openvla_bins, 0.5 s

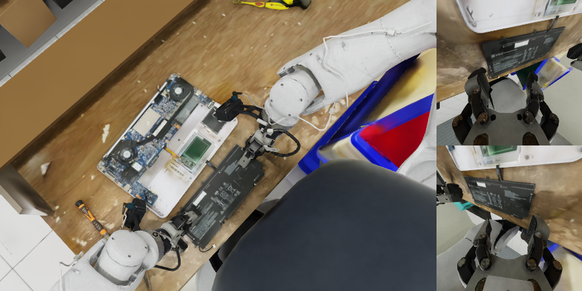R 81 24 933, -33 55 76, 56 -54 63, 79. L -73 199 920, 46 -9 88, 48 -81 -34, 79. Camera 1002, 0 -21 -98

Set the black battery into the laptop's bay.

126 132 136 126 126 128 169 128 128 128 128 128 128 169
